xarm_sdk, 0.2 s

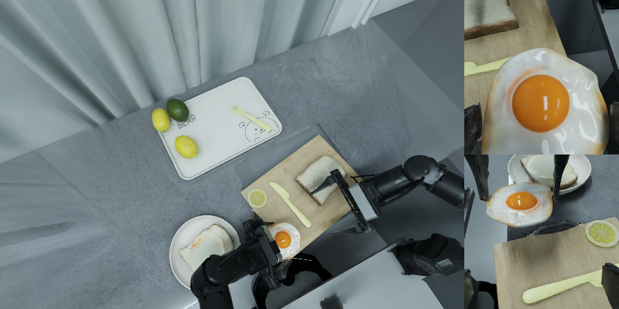R 227 -48 132, 5 83 -56, 100 -5 0, 99. L 212 88 102, -5 -76 -65, -100 5 2, 89. Camera 251 194 763, 32 -15 -94, -44 -90 0
right.set_servo_cartesian([227.5, -48.0, 132.1, 179.8, -55.9, 87.2])
right.set_gripper_position(843)
left.set_servo_cartesian([212.2, 87.5, 102.0, 178.0, -49.6, -91.1])
left.set_gripper_position(763)

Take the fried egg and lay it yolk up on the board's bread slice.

right.set_servo_cartesian([227.5, -48.0, 132.0, 179.9, -56.0, 87.1])
right.set_gripper_position(850)
left.set_servo_cartesian([230.3, 61.2, 104.6, 180.3, -51.5, -91.3])
left.set_gripper_position(739)
